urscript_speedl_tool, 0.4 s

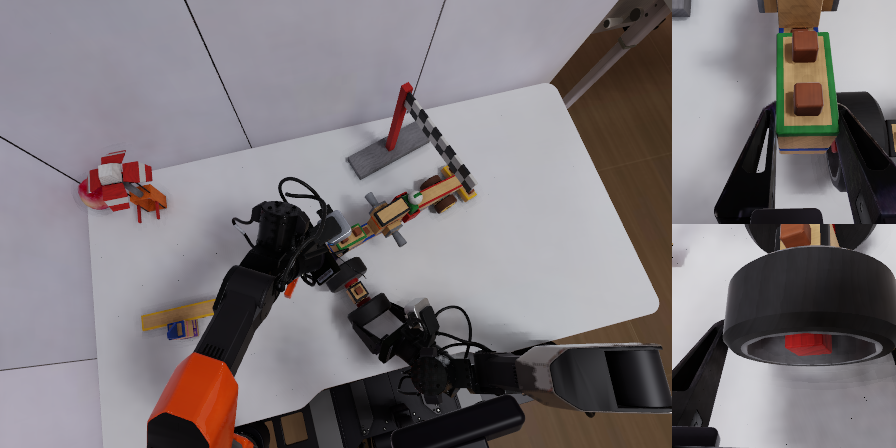R 68 756 31, -70 42 58, 71 52 47, 88. L 4 674 157, 59 72 37, 53 0 -84, 31. Camera 823, 0 96 28, 100 0 0

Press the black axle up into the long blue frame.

speedl(in_tool([-0.001, 0.002, -0.001, 0.00, 0.00, 0.00]), a=5) # right
rq_move(60) # right
speedl(in_tool([0.000, 0.000, 0.000, 0.00, 0.00, 0.00]), a=5) # left
rq_move(255) # left
